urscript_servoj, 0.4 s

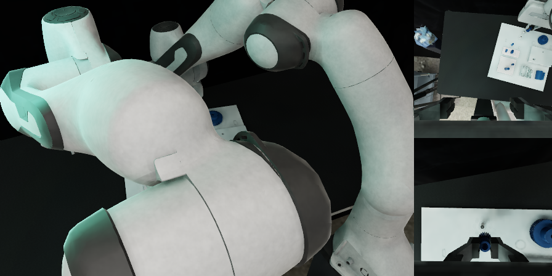R joints 27 42 -7 -101 10 143 72, 617 -20 72, 0 2 -100, -24 -97 -2, 14. L joints 1 -39 -1 -158 0 120 45, 332 249 330, 2 1 -100, 0 -100 -1, 78. Camera -301 328 961, 61 -32 -72, -46 -89 0
servoj([0.4639, 0.7280, -0.1213, -1.7659, 0.1790, 2.4879, 1.2639]) # right
rq_move(210) # right
servoj([0.0101, -0.6836, -0.0163, -2.7557, 0.0002, 2.0898, 0.7854]) # left
rq_move(0) # left

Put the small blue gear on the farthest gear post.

servoj([0.4848, 0.7992, -0.1435, -1.6914, 0.1653, 2.4725, 1.3101]) # right
rq_move(255) # right
